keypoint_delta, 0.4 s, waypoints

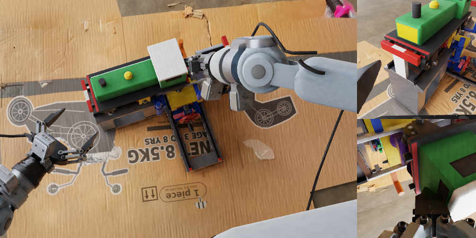R 14 952 415, -50 77 39, -86 -40 -31, 0. L -233 961 266, 56 29 78, 82 -2 -58, 101. Camera 1206, 0 96 27, 100 0 0

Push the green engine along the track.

R510495502500499500500499500 L501500500498500501498499500
